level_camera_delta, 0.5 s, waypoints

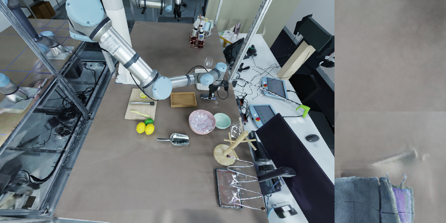R 363 916 793, 0 100 -1, -11 -1 -99, 9. L 124 805 1969, -2 100 -3, 43 -2 -90, 88. Camera 991, 1 82 58, 100 -1 0

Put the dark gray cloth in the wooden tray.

R490405511500500500491
